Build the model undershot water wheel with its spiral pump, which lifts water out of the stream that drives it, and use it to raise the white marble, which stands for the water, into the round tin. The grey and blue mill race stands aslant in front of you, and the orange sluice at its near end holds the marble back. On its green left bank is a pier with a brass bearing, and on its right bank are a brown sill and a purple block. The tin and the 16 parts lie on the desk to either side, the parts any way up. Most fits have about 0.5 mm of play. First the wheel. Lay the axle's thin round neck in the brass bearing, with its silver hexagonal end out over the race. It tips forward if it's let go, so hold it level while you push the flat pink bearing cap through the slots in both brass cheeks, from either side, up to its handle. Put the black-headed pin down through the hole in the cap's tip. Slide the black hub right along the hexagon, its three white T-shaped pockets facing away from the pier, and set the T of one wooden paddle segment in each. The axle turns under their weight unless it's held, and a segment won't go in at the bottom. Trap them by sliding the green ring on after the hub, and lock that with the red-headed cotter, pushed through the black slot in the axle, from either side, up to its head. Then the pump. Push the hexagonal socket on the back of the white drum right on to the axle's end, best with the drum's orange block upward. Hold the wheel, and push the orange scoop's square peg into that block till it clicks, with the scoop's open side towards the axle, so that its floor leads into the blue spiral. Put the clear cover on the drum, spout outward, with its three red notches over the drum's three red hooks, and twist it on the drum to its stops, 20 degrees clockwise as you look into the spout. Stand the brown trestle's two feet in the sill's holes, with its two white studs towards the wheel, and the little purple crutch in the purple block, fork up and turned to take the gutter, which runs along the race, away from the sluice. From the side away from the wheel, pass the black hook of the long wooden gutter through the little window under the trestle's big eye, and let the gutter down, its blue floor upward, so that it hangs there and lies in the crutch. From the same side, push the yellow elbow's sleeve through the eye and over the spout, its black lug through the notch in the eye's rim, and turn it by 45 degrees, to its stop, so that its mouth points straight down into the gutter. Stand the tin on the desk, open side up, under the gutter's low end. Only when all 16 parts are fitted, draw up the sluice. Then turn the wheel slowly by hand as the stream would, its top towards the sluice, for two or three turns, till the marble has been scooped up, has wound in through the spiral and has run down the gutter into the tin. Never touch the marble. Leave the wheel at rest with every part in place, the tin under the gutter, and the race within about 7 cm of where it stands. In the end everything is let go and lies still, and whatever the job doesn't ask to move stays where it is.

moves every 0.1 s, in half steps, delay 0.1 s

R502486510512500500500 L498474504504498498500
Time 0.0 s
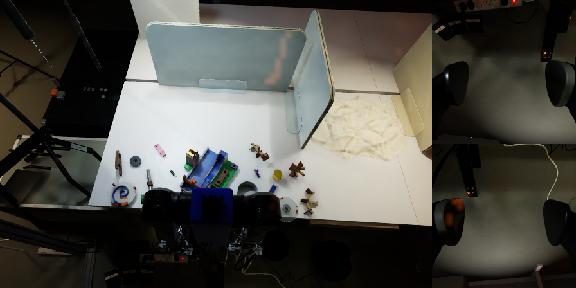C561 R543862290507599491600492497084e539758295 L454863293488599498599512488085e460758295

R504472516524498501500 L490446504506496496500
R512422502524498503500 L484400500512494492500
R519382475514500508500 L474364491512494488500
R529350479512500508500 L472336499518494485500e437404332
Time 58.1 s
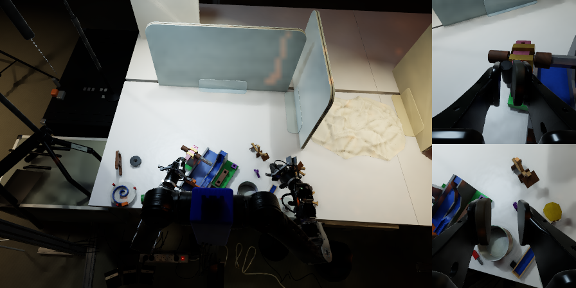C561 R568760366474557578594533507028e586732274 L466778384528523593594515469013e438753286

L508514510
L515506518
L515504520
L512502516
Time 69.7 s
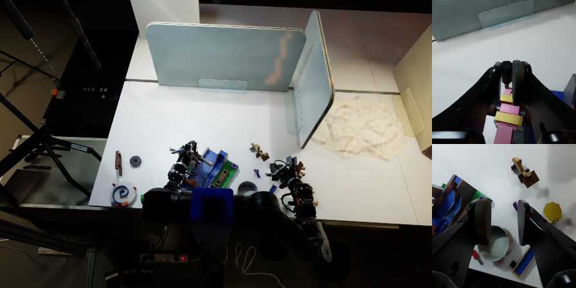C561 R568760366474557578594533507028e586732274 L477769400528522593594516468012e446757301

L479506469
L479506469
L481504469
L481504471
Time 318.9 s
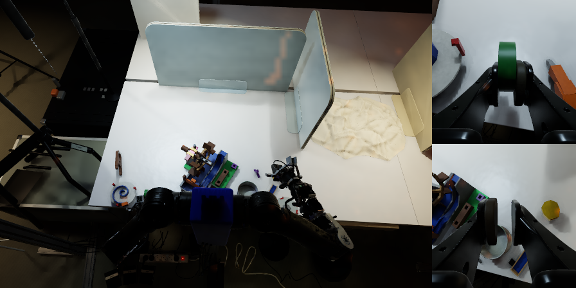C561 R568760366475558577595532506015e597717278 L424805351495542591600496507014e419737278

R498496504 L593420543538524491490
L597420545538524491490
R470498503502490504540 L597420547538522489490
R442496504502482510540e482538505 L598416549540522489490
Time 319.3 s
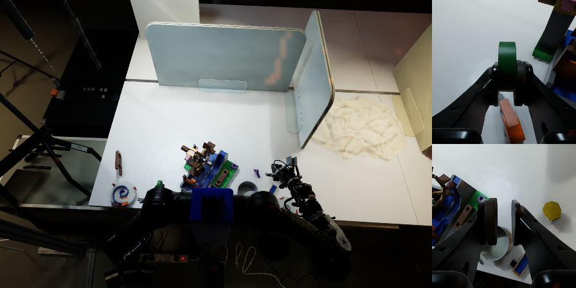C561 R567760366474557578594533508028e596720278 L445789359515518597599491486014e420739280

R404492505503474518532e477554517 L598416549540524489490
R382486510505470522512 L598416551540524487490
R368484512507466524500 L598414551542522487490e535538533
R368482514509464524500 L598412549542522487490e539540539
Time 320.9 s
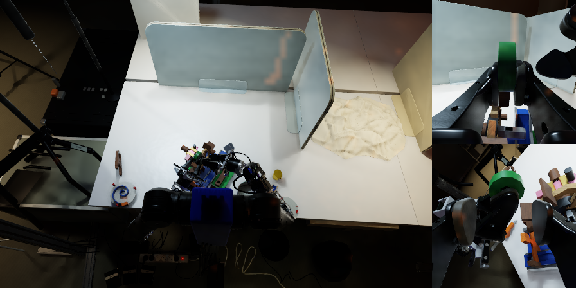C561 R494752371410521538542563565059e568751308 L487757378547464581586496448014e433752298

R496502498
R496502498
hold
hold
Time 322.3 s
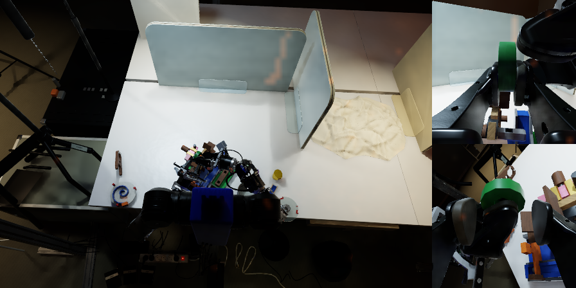C561 R486755374410522537542563565059e561753312 L487756378547464581586496448014e433752298

R492498504502500500473
R500498502502500500483
R500500502502502500487
R500500502500502500487
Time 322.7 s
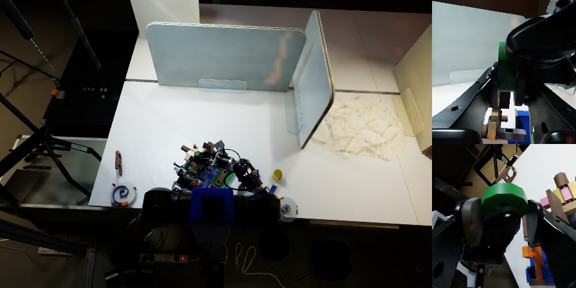C561 R484755375410522537542563565046e560753313 L486756378547464581586496449014e433752298

R500500502500500500487
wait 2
R502500502 L500502500498500500514
R504500502 L498502500498500500513
L487510482500500500511
L477516465
L459522459490498502500
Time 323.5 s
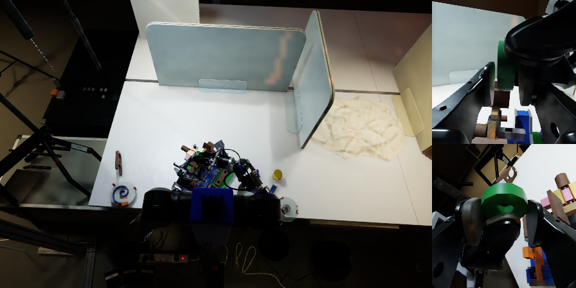C561 R484755375409522536541563566046e560753313 L486756377547463580586496448026e432751297

L445526464478496507500
L430518490462492511500
L424512510452488513500
R510498502512502494490 L419500521450488516500
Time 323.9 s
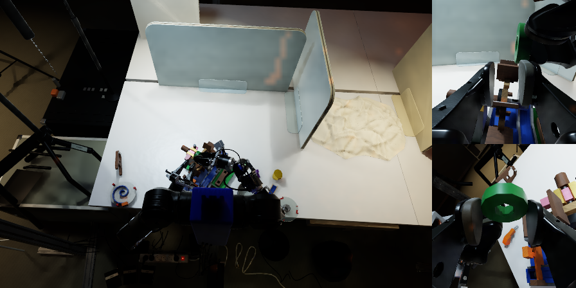C561 R484755375410522536542563565046e560753313 L474761374544485589588488455026e422744291

R516496502524502487490 L419498523448490516500
R526494499537500479490 L419498523449490518500
R532498497545498473490 L419496525449490518500
R534512495547498471490 L421494524449492518500
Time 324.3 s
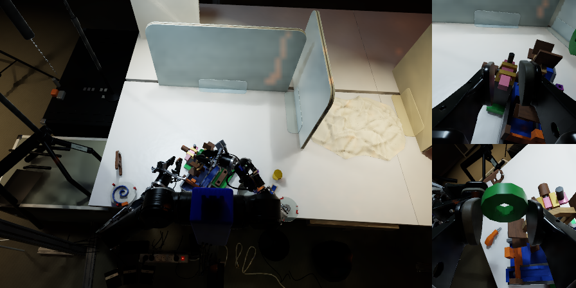C561 R488754377413525543550543575046e562752313 L460763378537520591592481466026e412735291

R534524493545498471490 L419492529449492518500
R532544489543498471490 L417486533451490520500
R532556487545498471490 L417484535453490519500e473456547
R532584487541498471490 L431482534464492515500e485474540
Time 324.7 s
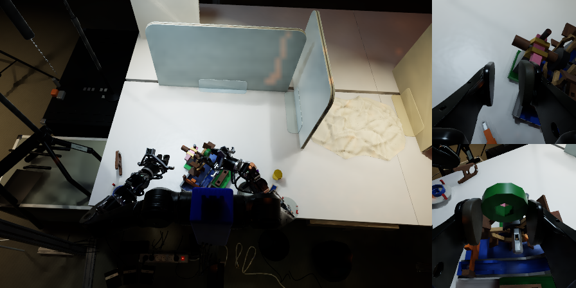C561 R496759379420524555556497583046e567751308 L444765381527562574596480481026e402723298

R532608487539498469490 L443482532474490511500
R532624487535498471490 L467486521486494506500
R530624487533500473490 L486488512
R524606489525500477490 L496496502
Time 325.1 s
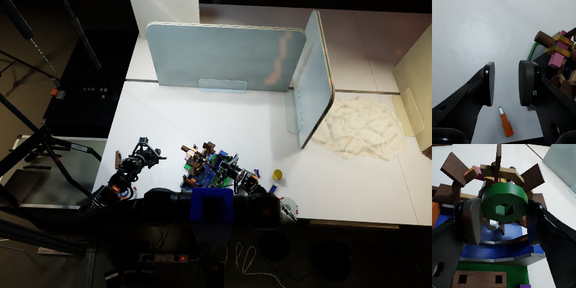C561 R504779379425522562552460576046e568751304 L437762385521570568598483487026e401721303

R514584488519500483490 Le508516496
R502544492510498494490 Le508516496
R496520492
R492502496 L502506496
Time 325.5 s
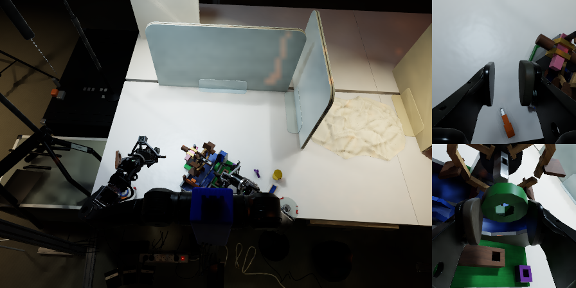C561 R506791377427523564548450572046e566752304 L437762386521570568598483487026e402722303

R490498498
R492498496
R492500496
R494500498
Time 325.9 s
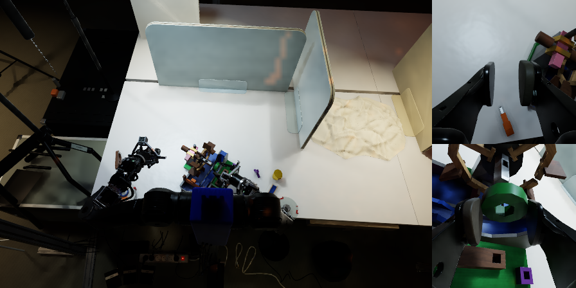C561 R506790377426522564548450572046e566752304 L437763385521571567598483488026e402722303

R496498498
hold
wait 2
R490498502
R480494507502500498490
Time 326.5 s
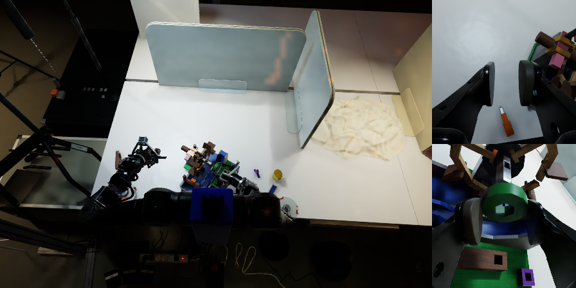C561 R505791377426522564548451573046e566752305 L437762385521571567598483487026e402722303

R480494507
R488492504
R496496502
hold
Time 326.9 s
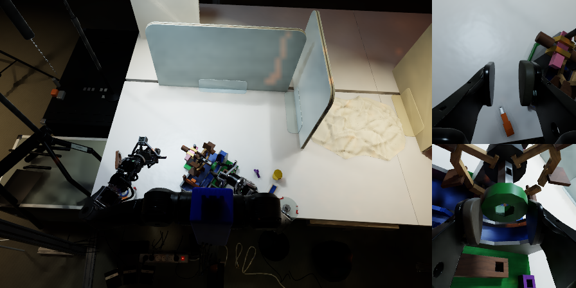C561 R503790378426522564548450572046e564753305 L437762385521571567598483487026e402722303

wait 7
R496502502
R494502504
R490502508
R492504508
R492506506
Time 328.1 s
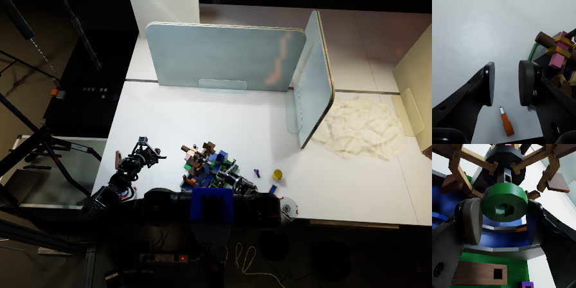C561 R501789379426521564548450572046e563753306 L437762385521571567598483487026e402722303

R490504506
R494502504
hold
hold
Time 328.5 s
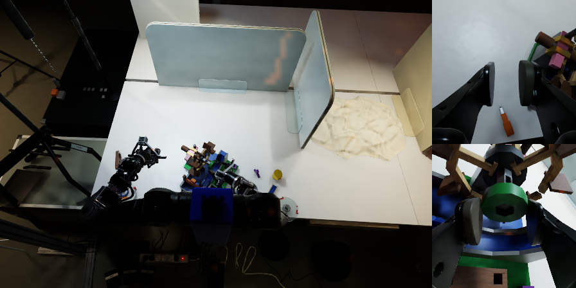C561 R500790380426522564548450572046e562753307 L437762385521571567598483487026e402722303

hold
R492500504
R486500508498500504490
R480498513
R480500513
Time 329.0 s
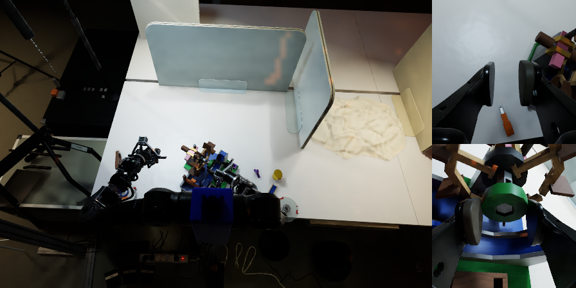C561 R498790381426521564548450572046e561754308 L437762385521571567598483487026e402722303

R480500513
R480500513
R480500513
R480500513
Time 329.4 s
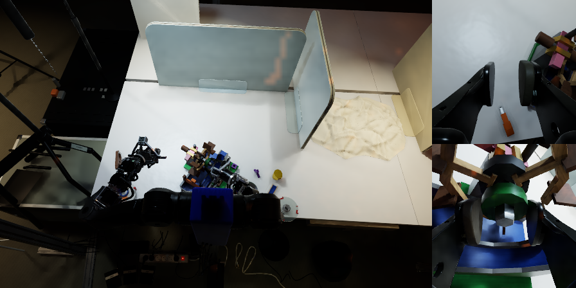C561 R494790384426521564549451572046e558754311 L437762385521571567598483487026e402722303

R486500508
R494500502
hold
hold
